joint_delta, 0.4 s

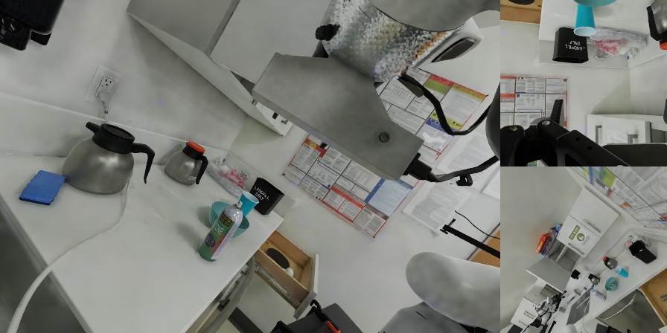R joints -31 -57 82 -106 -7 92 90, 295 384 427, 59 -67 -44, 75 66 0, 89. Camera 73 659 381, 70 -70 -15, -54 -65 53

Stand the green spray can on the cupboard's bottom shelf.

R554471520356505625540500
